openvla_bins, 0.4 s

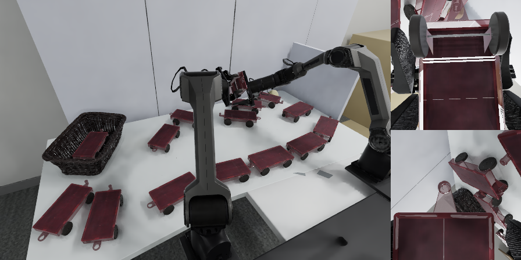R 166 -164 960, -94 27 23, 24 96 -15, 93. L 167 -181 900, 76 -10 65, -24 -96 14, 74. Camera 569, 0 -81 -58

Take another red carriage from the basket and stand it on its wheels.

129 127 129 127 127 128 159 128 128 128 128 128 128 159
